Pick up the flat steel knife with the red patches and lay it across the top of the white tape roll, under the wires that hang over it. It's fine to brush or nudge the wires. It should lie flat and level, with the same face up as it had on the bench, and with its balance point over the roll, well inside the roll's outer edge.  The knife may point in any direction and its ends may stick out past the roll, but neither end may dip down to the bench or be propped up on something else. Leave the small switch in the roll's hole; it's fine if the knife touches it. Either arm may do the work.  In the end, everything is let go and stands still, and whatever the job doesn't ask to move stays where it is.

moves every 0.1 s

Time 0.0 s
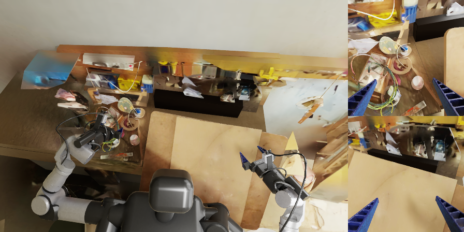C557 R604738354467527591594499534104e610740232 L425736387527556579594502466104e375729289

L504507498499493499494
L507514496497486497495
L511520494496484498491
L510520494496483498494
L511520493496484498491
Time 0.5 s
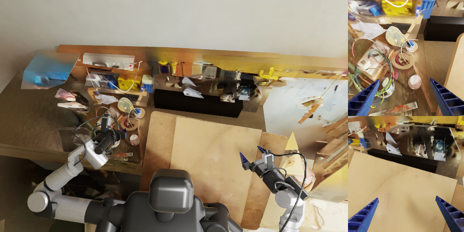C557 R604738354467527591594499534104e610740232 L428743386510559580600495491094e375720290

L510520494496484498494
L509520494496484499491
L505520493496483500494
L505524492495483499491
L509523493495484498493
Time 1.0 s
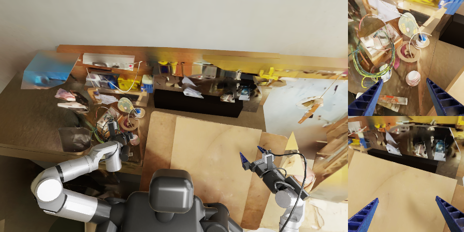C557 R604738354467527591594499534104e610740232 L433754382485564575596490527079e398678291

L509521494495483498491
L508519495496483498494
L508519496496483497491
L508520495496483497493
L507519496497483498491
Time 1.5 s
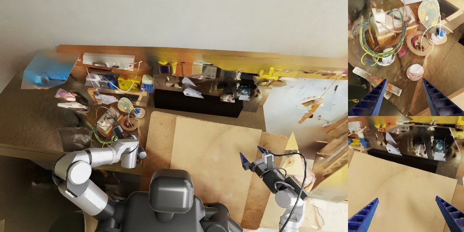C557 R604738354467527591594499534104e610740232 L436763379468571563583488555067e418670303

L507519496496483497494
L507519496496483497491
L506519496497482497493
L506520496497482497491e513515527
L505520496496482497494e506519527
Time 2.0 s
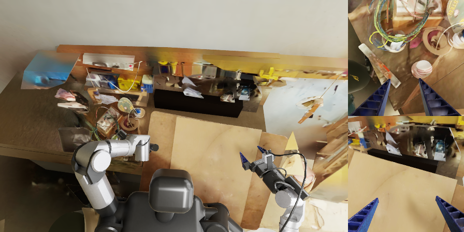C557 R604738354467527591594499534104e610740232 L439774376453577543557489582052e432674316

L506522495496482496491
L505521496497483496493
L503521496496483497491
L502521496496482497494e498525523
L501521497497482496491e493527522
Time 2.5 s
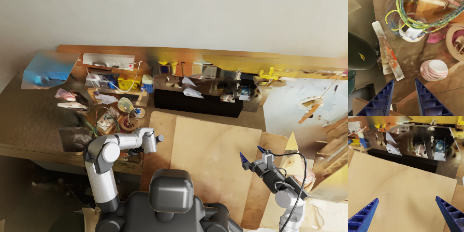C557 R604738354467527591594499534104e610740232 L440785373447582521527493596039e436684327

L501522496497482496494
L500512498498489498500
L499510499498491498500e493517510
L498512498498489497500e489520511
L498514497498489497500
